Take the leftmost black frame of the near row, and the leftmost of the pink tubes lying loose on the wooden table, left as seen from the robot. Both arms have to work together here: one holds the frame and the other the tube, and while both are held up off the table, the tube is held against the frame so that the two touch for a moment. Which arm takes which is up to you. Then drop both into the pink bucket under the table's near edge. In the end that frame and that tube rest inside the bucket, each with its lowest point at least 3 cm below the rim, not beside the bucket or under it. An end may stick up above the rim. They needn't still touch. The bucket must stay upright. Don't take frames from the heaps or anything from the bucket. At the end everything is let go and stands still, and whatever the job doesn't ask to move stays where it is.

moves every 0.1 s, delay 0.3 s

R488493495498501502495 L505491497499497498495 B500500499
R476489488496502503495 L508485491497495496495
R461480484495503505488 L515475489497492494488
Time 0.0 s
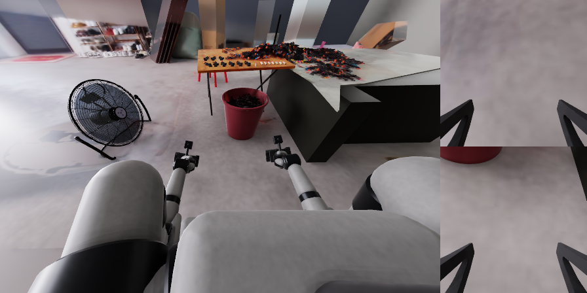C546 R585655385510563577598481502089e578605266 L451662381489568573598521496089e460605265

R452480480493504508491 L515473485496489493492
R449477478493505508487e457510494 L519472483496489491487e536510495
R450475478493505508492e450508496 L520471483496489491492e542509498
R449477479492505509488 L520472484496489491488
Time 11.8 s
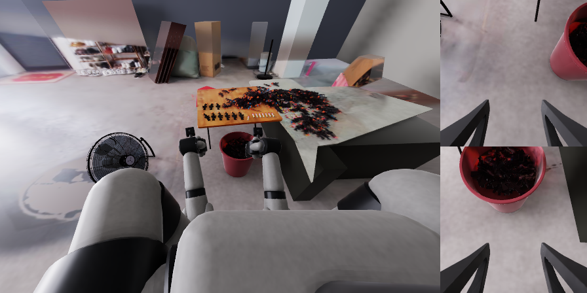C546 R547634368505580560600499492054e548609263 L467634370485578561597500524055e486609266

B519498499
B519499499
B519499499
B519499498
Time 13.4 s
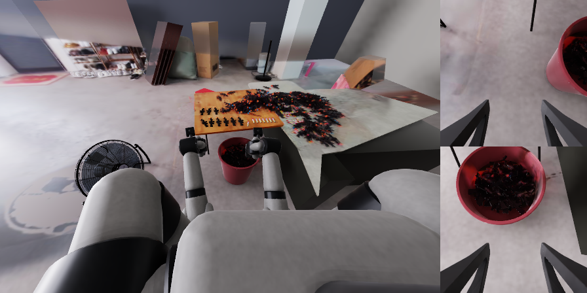C546 R547634368505580560600499492054e548609263 L467634370485578561597500524055e486609266

B520499498
B520499498
B519499498
B519498498
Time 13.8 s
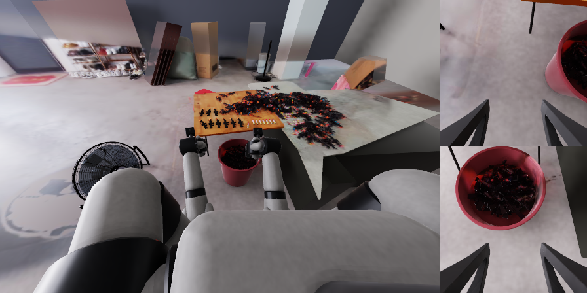C546 R547634368505580560600499492054e548609263 L467634370485578561597500524055e486609266

B519498498
B519498498
B519498499
B519499499
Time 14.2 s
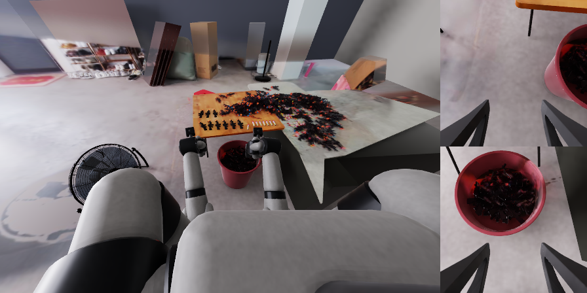C546 R547634368505580560600499492054e548609263 L467634370485578561597500524055e486609266

B519499498
B519499498
B519499498
B520498498
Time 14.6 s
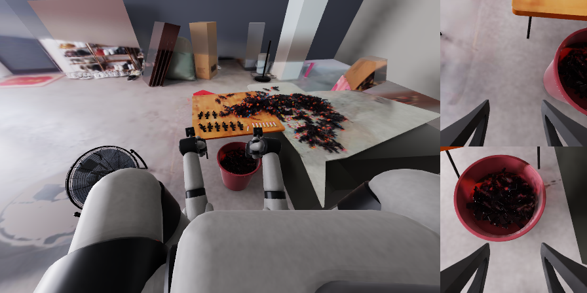C546 R547634368505580560600499492054e548609263 L467634370485578561597500524055e486609266

B520498499
B520498499
B519498499
B519499498
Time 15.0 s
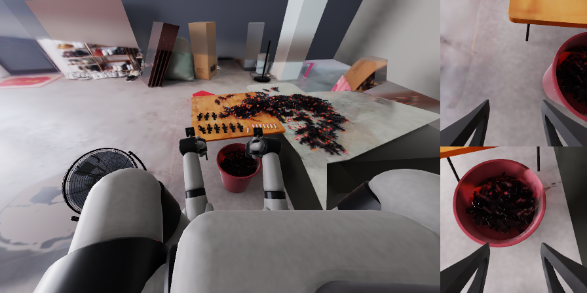C546 R547634368505580560600499492054e548609263 L467634370485578561597500524055e486609266

B519499498
B519499498
B519498498
B519498499
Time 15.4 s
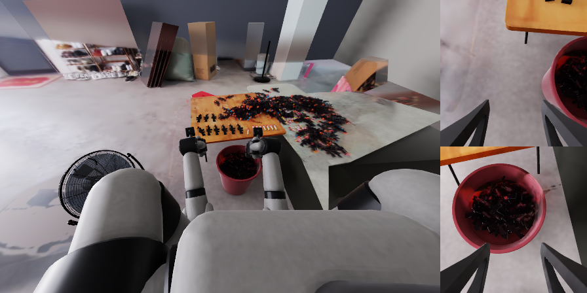C546 R547634368505580560600499492054e548609263 L467634370485578561597500524055e486609266

B519498499
B519499498
B520499498
B520499498
